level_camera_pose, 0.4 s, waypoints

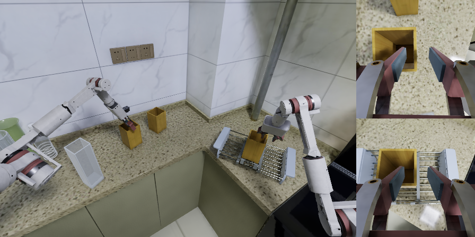R 424 534 596, 30 82 49, 86 -1 -51, 40. L -254 570 724, 28 92 28, 72 -1 -69, 39. Base. Head 0 36. Camera 730, 0 58 81, 100 0 0
R606633399530582549586499449040 L437642431528592528572499431039 B500500500 E500500

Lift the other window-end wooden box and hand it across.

R606633399530582548586499449040 L436650432528592528574499432041
